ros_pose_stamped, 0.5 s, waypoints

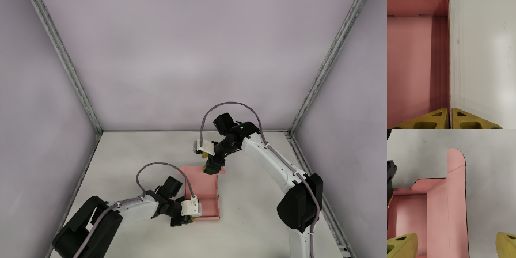R 380 -12 208, 5 57 -82, 100 -4 3, 58. L 230 39 38, -1 -64 -77, -100 0 1, 1. Camera -73 42 861, 70 -2 -71, -1 -100 1
right_pose: {position: {x: 0.3803, y: -0.0124, z: 0.2075}, orientation: {x: -0.684, y: -0.664, z: -0.228, w: 0.198}}
right_gripper: {position: 0.0580}
left_pose: {position: {x: 0.2296, y: 0.0390, z: 0.0378}, orientation: {x: 0.664, y: -0.665, z: 0.237, w: 0.245}}
left_gripper: {position: 0.0014}

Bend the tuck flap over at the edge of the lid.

right_pose: {position: {x: 0.3728, y: -0.0057, z: 0.1946}, orientation: {x: -0.686, y: -0.662, z: -0.209, w: 0.216}}
left_pose: {position: {x: 0.2298, y: 0.0389, z: 0.0379}, orientation: {x: 0.663, y: -0.667, z: 0.237, w: 0.246}}
left_gripper: {position: 0.0000}
